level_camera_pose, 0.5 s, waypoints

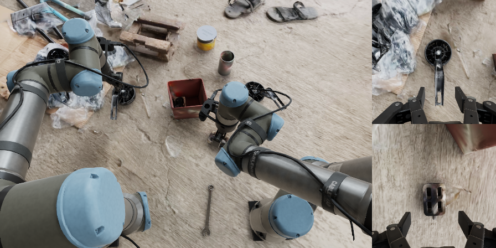R 132 916 358, 0 100 0, 48 0 88, 80. L -293 799 507, -1 100 10, 100 2 -5, 56. Camera 999, -1 91 41, 100 1 0
R533729340500600500548500588080 L427700377499600510600502495056

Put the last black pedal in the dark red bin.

R533741340500600500548500588080
